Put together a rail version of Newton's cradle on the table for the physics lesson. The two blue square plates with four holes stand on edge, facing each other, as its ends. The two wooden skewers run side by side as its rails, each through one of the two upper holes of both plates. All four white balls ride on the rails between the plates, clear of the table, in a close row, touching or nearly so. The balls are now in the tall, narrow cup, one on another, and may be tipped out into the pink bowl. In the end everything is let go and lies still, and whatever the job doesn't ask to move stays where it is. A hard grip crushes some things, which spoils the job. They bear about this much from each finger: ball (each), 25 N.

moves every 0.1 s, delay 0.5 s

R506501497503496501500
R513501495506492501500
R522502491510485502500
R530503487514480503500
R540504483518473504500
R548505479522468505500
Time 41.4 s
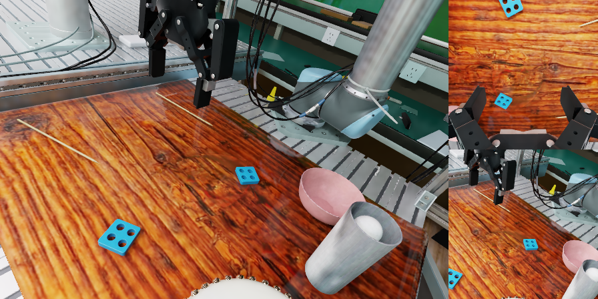C536 R492539328500600500575500433089

R554505476525463506500
R558505474527461507500
R560504473528459507500
R561504473528459507500
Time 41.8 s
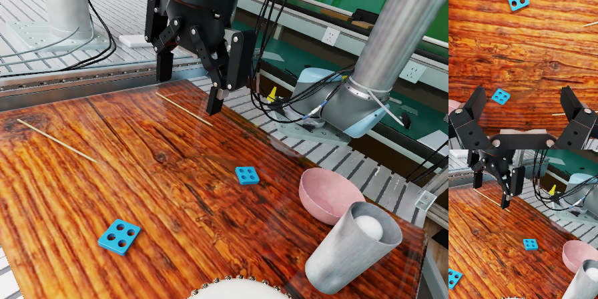C536 R497540327498600507581506442089

R561504472528459507500
R561504472528458507500
R561504472528458507500
R561504471529458507500
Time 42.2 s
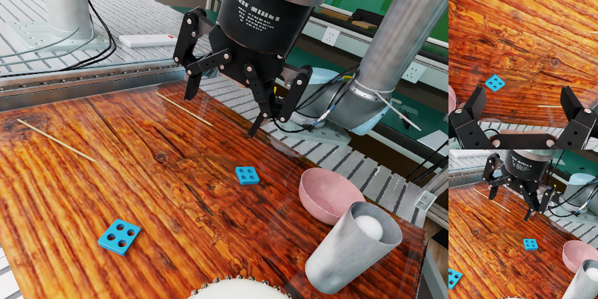C536 R509542321489596525593518470089

R561504471529458507500
R561504470529458507500
R562504470529458507500
R562505470528459507500
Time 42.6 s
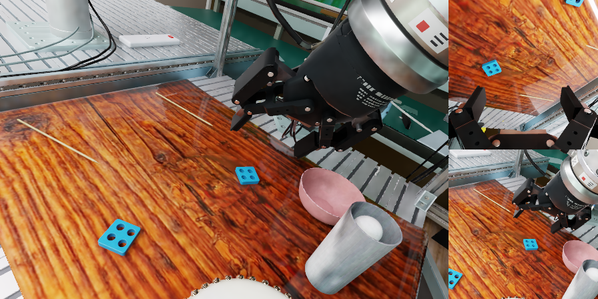C536 R524543315472587540596527508089

R561505470528459507500
R560505470527460506500
R553504473524465506500
R546503477521469505500
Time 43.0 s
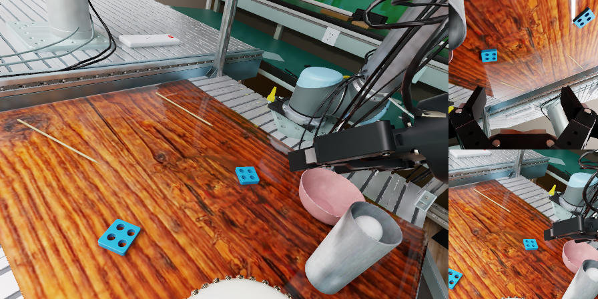C536 R539544308452574546585525547089

R538502481517475504500
R531502484515479503500
R522502489510486502500
R514502493507491502500
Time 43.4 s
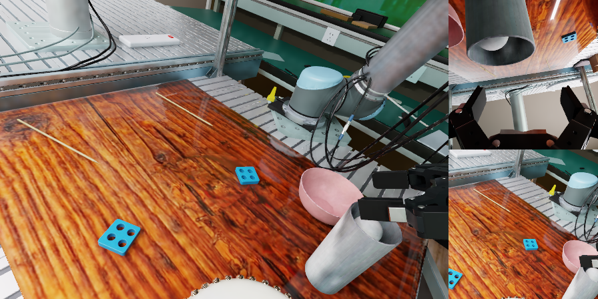C536 R553545301433561542562515577089

R508501496504495501500
R504501498502497501500
hold
hold
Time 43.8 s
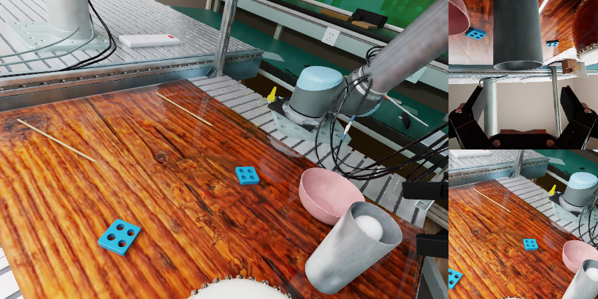C536 R563546297422552535543504590089

hold
hold
hold
hold
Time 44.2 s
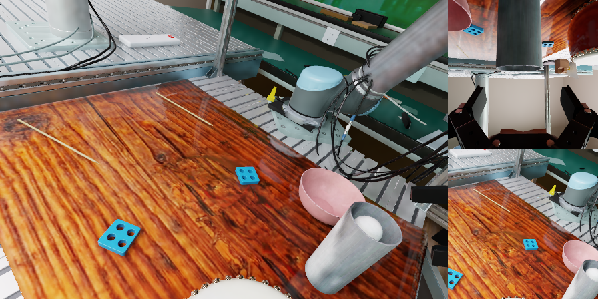C536 R566546295420550532537500593089

hold
R499507504
R500513507500501499500
R494529509
R488542511
R483549511
R481553511
R482545509
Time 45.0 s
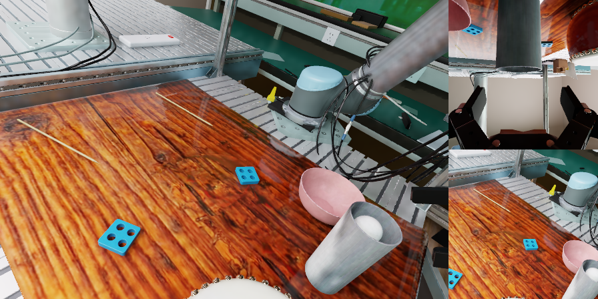C536 R566547295419549532536500593089

R485537507
R490524505
R494514503
R496507502500500500465
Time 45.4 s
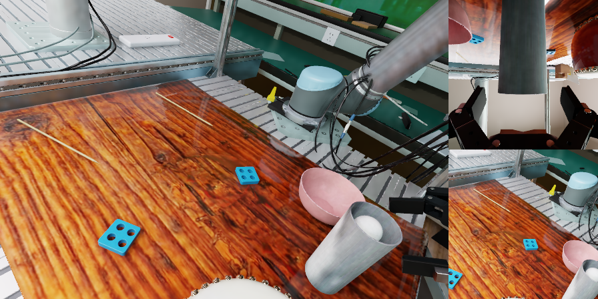C536 R564556298420550532537499593089

R498503501500500500465
R498501500500500500465
hold
R499500500500500500471
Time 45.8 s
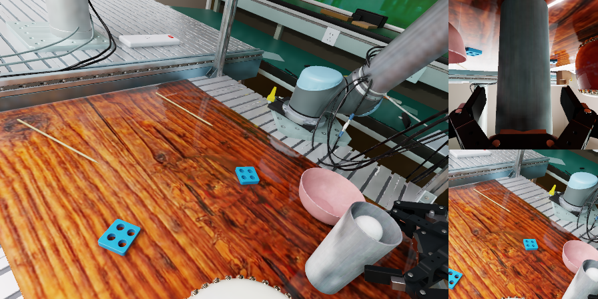C536 R560566299420550532537500593089

R500499500500500500488
R500500500500500500490
R501500500500500500490
R501492500499501500490
